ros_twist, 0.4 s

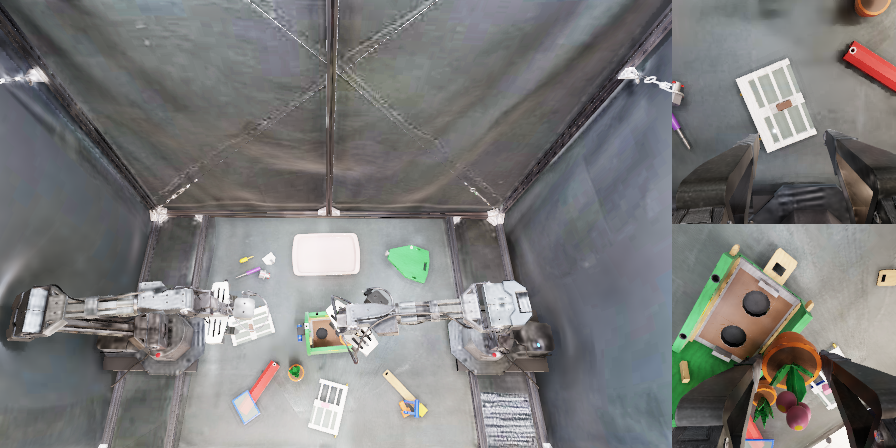R -14 -55 148, -1 -2 -100, -75 -66 2, 44. L 26 248 164, 1 -34 -94, -100 0 -1, 51. Camera -208 8 1243, 44 -2 -90, 0 -100 3

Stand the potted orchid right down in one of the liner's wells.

right_twist: {linear: {x: 0.064, y: 0.019, z: -0.092}, angular: {x: -0.01, y: -0.02, z: -0.20}}
right_gripper: {position: 0.000}
left_twist: {linear: {x: 0.000, y: 0.000, z: 0.000}, angular: {x: 0.00, y: 0.00, z: 0.00}}
left_gripper: {position: 0.050}
